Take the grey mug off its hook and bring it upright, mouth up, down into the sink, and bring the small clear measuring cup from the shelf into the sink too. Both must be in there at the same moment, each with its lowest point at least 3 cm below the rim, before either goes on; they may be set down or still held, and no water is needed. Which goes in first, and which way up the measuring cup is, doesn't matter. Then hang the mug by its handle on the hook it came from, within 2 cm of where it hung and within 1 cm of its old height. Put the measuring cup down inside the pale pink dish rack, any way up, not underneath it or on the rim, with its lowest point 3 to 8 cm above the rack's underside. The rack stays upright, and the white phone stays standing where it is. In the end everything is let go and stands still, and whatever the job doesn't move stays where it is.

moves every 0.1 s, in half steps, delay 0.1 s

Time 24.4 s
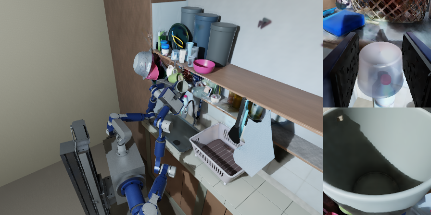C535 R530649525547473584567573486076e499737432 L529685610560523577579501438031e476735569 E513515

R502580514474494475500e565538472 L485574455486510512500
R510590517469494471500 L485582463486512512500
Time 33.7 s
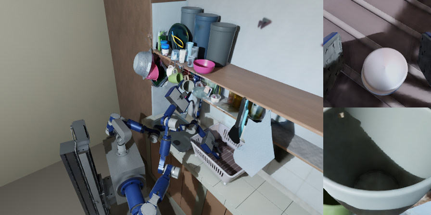C535 R540651533549472583564576488085e504734431 L603772491562574474462500407057e489738520 E513515

hold
hold
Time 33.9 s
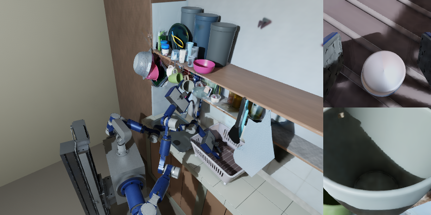C535 R540651533549472583564576488085e504734431 L603772491562574474462500407057e489738520 E513515

R493502483 L499474502500500497500
R486506468 L496448502497502493500
R483510461 L492426504497500491500
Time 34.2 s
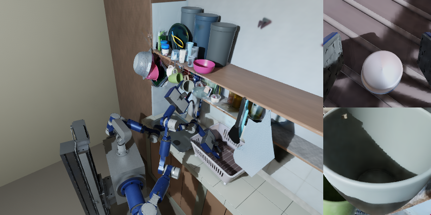C535 R539651530549472583564576488085e504736431 L603768490563573474462500408057e489738520 E513515

R481510460 L490418508498500489500
R483510459 L482412512494498484500
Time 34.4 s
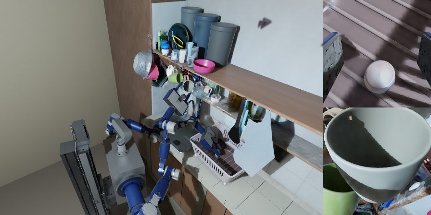C535 R537652525549472583564576488085e504739430 L602758491567569473461501408057e489739521 E513515

R485510455502502501500 L473408518492494480500
R486508446 L464412524491494474500
